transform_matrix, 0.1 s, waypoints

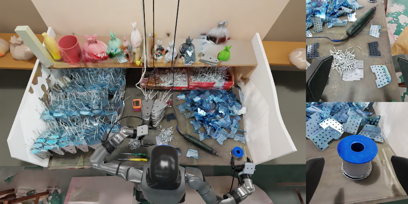R 127 -447 68, 96 -5 -28, -5 -100 0, 81. L 200 59 189, 6 -88 -47, -100 -6 -2, 81. Camera -107 45 1157, 47 2 -88, 4 -100 0
right matrix: 0.284 -0.052 0.957 0.127 -0.012 -0.999 -0.051 -0.447 0.959 0.003 -0.285 0.068; gripper: 0.081
left matrix: 0.016 -0.998 0.065 0.200 -0.471 -0.065 -0.880 0.059 0.882 -0.017 -0.471 0.189; gripper: 0.081

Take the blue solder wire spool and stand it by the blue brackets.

right matrix: 0.310 -0.060 0.949 0.117 -0.028 -0.998 -0.054 -0.447 0.950 -0.009 -0.311 0.072; gripper: 0.082
left matrix: 0.054 -0.996 0.066 0.199 -0.502 -0.084 -0.861 0.063 0.863 0.014 -0.504 0.181; gripper: 0.082
